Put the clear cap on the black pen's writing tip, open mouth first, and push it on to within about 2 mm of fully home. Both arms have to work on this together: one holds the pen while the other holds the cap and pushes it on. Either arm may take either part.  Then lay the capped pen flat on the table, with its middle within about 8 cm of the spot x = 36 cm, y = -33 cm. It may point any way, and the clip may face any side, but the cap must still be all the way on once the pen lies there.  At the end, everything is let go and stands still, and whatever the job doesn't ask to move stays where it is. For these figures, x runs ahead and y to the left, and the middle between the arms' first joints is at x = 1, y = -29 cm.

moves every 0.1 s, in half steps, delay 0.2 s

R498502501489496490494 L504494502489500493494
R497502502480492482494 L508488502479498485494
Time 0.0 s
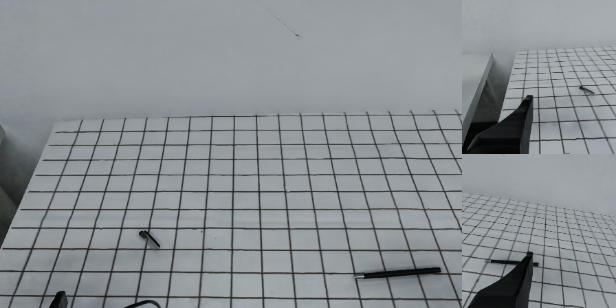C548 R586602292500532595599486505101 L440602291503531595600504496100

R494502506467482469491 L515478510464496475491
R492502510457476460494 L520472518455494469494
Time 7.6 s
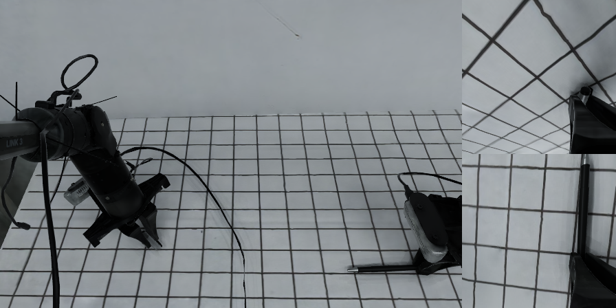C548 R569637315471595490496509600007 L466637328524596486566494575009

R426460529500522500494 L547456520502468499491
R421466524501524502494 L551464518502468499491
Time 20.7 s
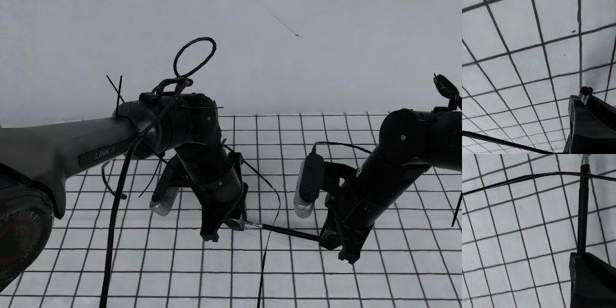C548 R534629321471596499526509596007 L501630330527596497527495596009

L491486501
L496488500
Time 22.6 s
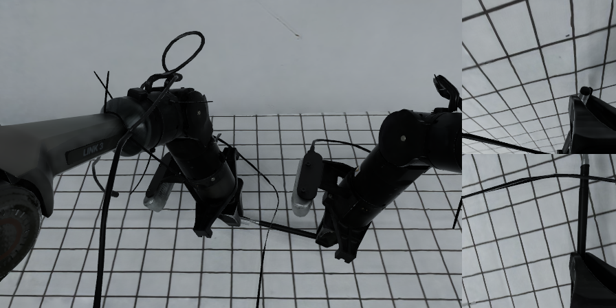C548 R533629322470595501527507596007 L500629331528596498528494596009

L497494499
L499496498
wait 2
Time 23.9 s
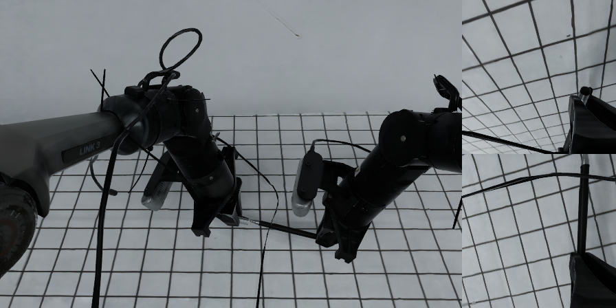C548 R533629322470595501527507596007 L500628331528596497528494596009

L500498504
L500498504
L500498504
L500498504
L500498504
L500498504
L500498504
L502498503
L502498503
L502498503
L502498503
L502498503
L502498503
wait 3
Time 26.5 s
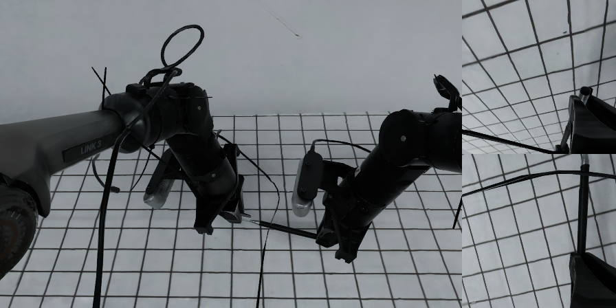C548 R533629322470595501527508596007 L501627331529596498528493596009

L529504490
R496500500 L530504488
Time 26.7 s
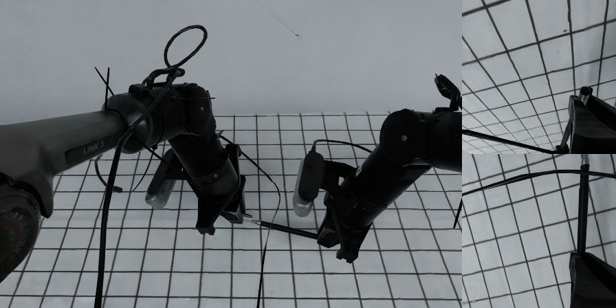C548 R534629322471596501527508596007 L501627331528596498527494596009

R495500499 L534504486
R495500499 L535500488
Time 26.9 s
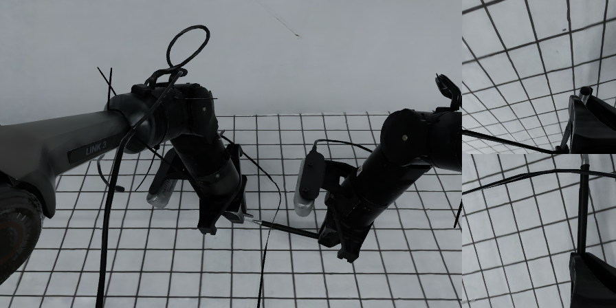C548 R534629322471596501527508596007 L502627331528596498528494596009

L526500493
L525500494
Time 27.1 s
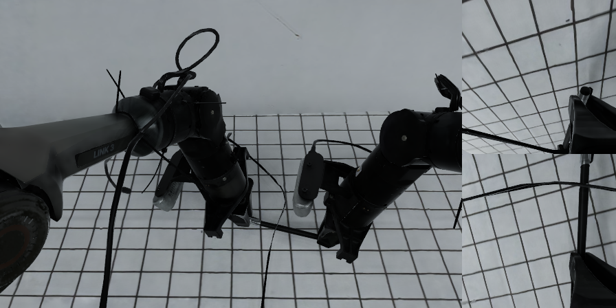C548 R533629321470596501527508596007 L505628330528596498528494596009

L522502494
L520502495
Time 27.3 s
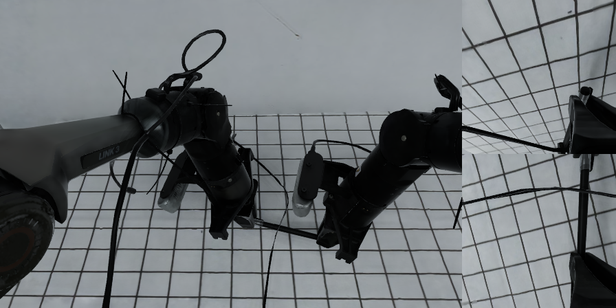C548 R533629321470596501527508596007 L506628329528596498528494596009

R495498503 L525500492
R491496505502500503494 L530498491500500496491
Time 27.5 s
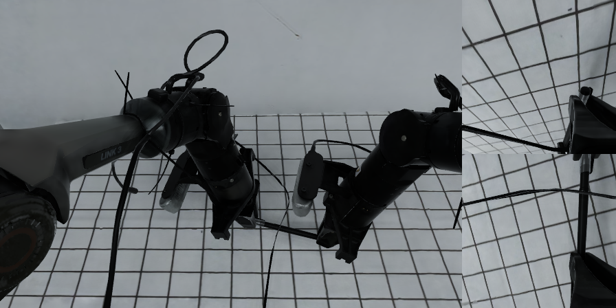C548 R533629321470596501528508596007 L506628329527596498528494596009

R486494508 L533498489499500494491
R483494510503500505494 L533496489498500492491
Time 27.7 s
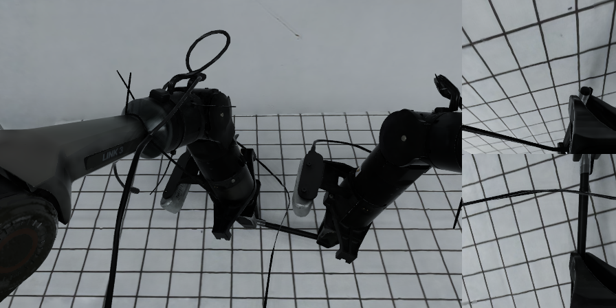C548 R533629321470596501527508596007 L507628329527596498528494596009

R487494510 L525498492499500494491
R486494511503502505494 L529498490499500494491
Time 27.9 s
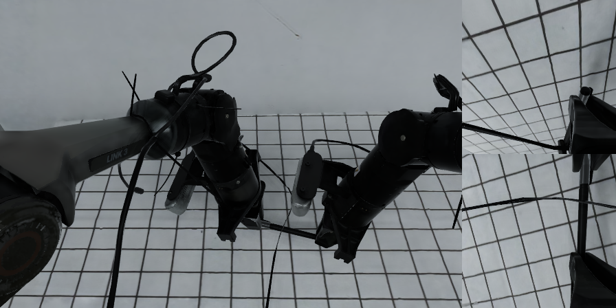C548 R533628322470595501527508596007 L508627329528596498528494596009

R481492511504502507494 L534496486498500492491
R478492514504502507494 L537496484497500490491
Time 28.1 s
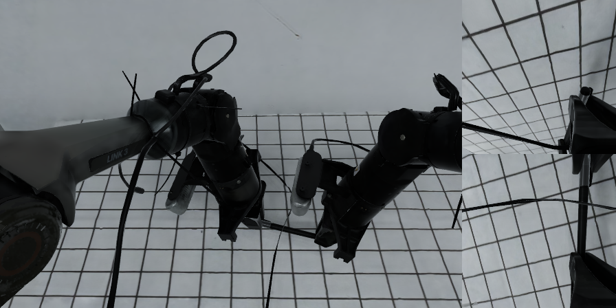C548 R533628322470595501527508596007 L508627328528596498528494596009

R473490517505502509494 L543494483497500490491
R474490516505502509494 L542494484497500490491
R471488518508504509494 L545494482497500490491
R466486521508504509494 L550492479497500488491
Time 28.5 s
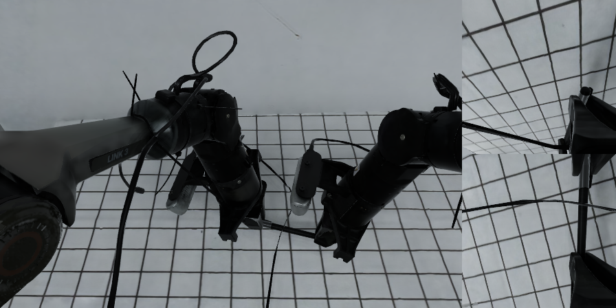C548 R532628322470595501527508596007 L509627328528596498528494596009

R461484521509504511494 L556492477496500486491
R500500500500500500494 L500500500500500500491
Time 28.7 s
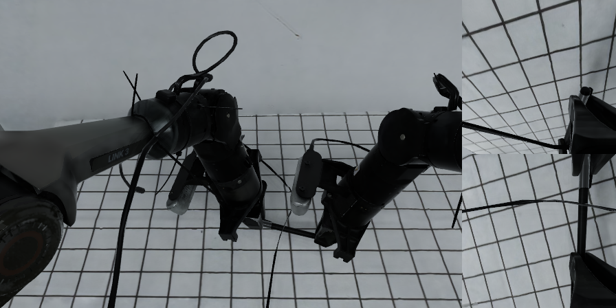C548 R532628322470595501528508596007 L509627328528596497528494596009

hold
R497498502 L507500496
R496498500 L508498498
R496498500 L509498499501500497523
R495498503 L508500498499500498523
R497498502 L509498499501500497517
L506500499
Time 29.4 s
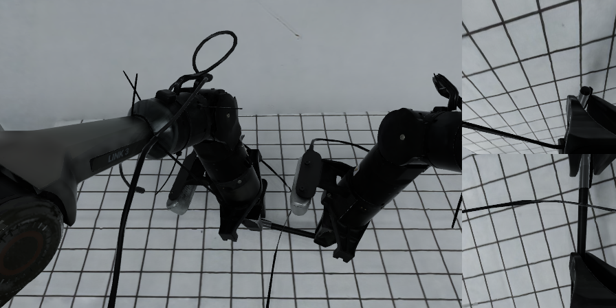C548 R532628322469595501527508596007 L509627328528596497528494596022

L505502497
L505502497
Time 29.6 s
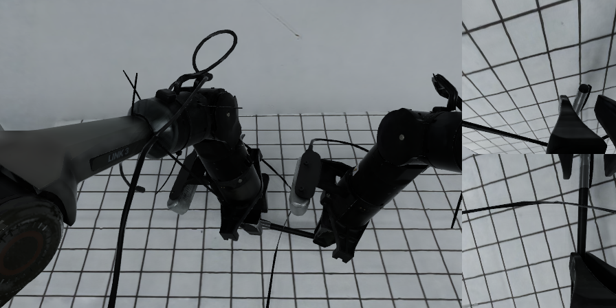C548 R532628322469595501527508596007 L509627329529596497527494596031

L505502497
L493484500500500500513
L480466503500500500513
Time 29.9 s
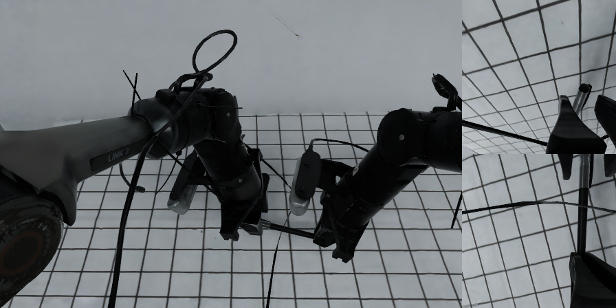C548 R532628322469595501527508596007 L509627329529596497527494596031

L463446508503496498519
L451434511506496499513
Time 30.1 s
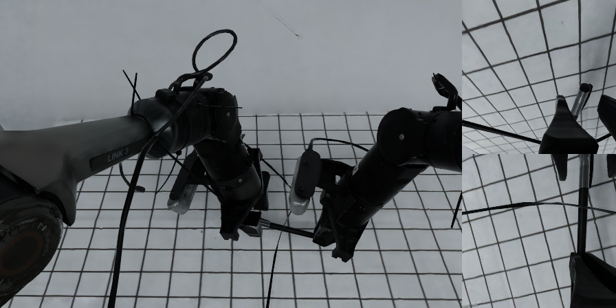C548 R532628322469595501527508596007 L509626328529596497527494596044

L454444509506496499506
R500512516499502498494 L453450503507496500514
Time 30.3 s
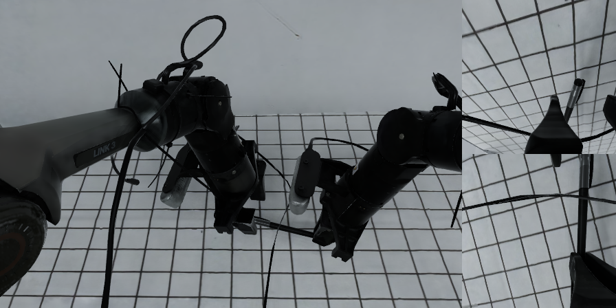C548 R532628322469595501527508596007 L506620330531595500525492596056

R500520531500500496494 L450456498508494502513
R501528537 L449462496508494502507
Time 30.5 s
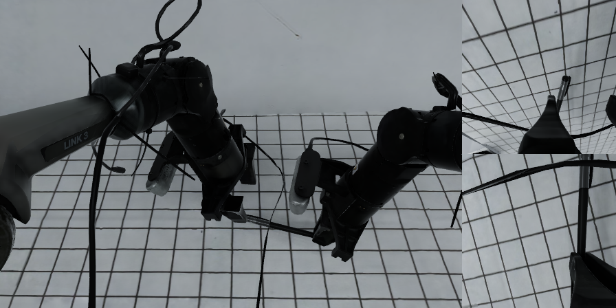C548 R532628322469595501527508596007 L503614331532595503524489597063

R505524523497500495494 L460478496507496503500
R510532513497500495494 L467486496504496502500
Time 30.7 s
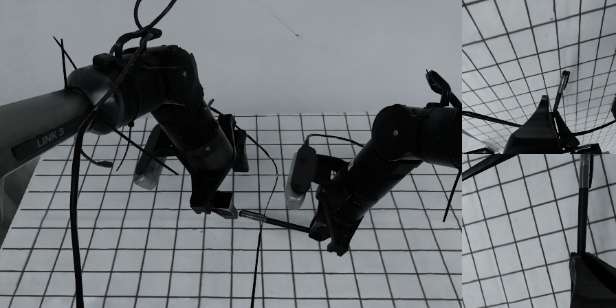C548 R530629326469595502527507596007 L499610332533594507521486597069

R510536505 L471492494504498502500
R509540504 L474492495504498502500
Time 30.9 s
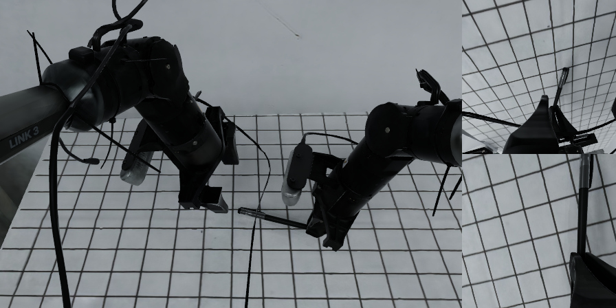C548 R530631327469595501528507596007 L497608332533594509520484597070

R508536505 L476492496504498502500
R508532502 L479494496504498502500
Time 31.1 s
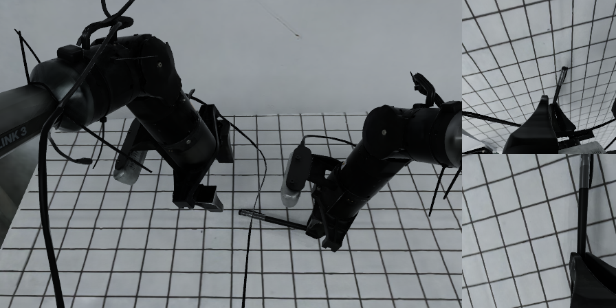C548 R531633328470595501528507596007 L495606331533594510519483597070

R509530499 L481498495
R508528498 L486502497
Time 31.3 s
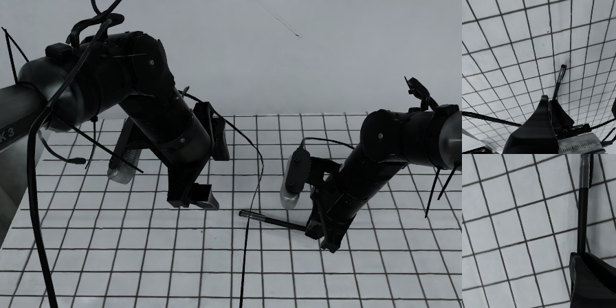C548 R531635328471596502528507596007 L494605331533594511519482597070

R507530496 L489506497
R508530493 L492508498
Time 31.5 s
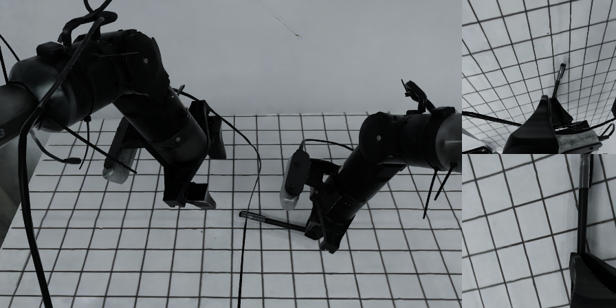C548 R531636329470596502528507596007 L493604331533594512518482597070

R508524493 L492508498
R508518493 L492508498
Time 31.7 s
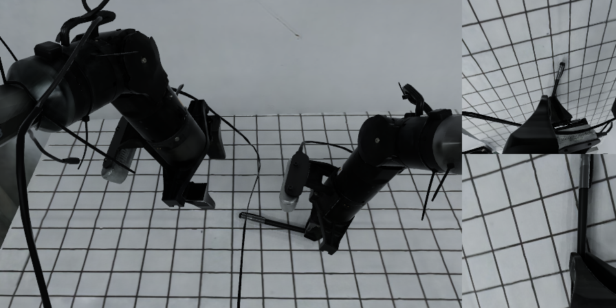C548 R531638329470595502528507596007 L493604331533594512518482597070

R508514493 L492508498
R508514493 L492508498
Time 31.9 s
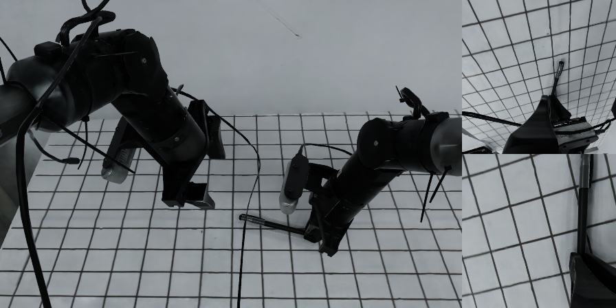C548 R531639329470596502528507596007 L493605331533594512518482597070

R508514493 L495506499
R508510493 L497502502
